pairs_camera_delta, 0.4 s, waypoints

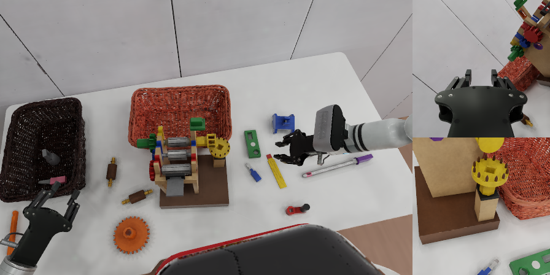R 197 34 742, -60 16 79, 20 -92 34, 29. L -282 111 560, 40 -86 32, 68 51 52, 34. Camera 792, 0 -45 -89

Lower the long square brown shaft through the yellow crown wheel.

R: position x=+103 y=-6 z=+43 rotation rx=-2.0 ry=+14.4 rz=-24.9 grip=-1 | L: position x=+0 y=+0 z=+0 rotation rx=+0.0 ry=+0.0 rz=+0.0 grip=+1
